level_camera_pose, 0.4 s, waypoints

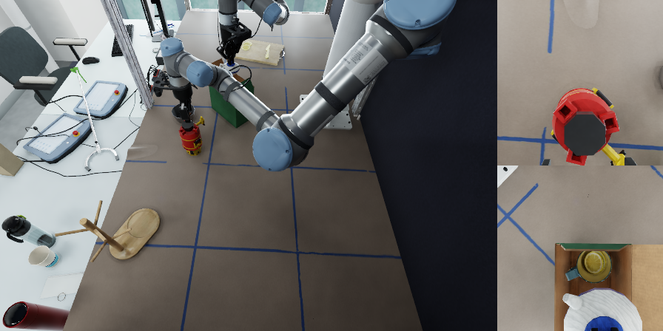R -74 674 1055, 0 100 1, -73 1 -68, 15. L -249 769 801, 0 100 1, -3 -1 100, 70. Camera 1008, 1 82 57, 100 -1 0
R481669514500600501427501432015 L438692450500600501497499600070

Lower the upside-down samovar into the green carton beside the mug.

R488689507499600502426501433000 L438692450500600501496499600070
